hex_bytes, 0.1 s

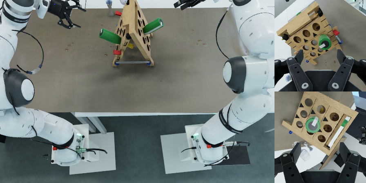R 193 796 797, -77 64 -2, -55 -69 -47, 80. L -284 801 731, 77 63 0, -34 42 -84, 80. Camera 1160, -1 92 39, 100 2 0

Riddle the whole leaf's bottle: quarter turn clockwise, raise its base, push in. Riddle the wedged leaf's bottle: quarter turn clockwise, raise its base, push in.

80080080080080080015C7FA8037FF80080080015B
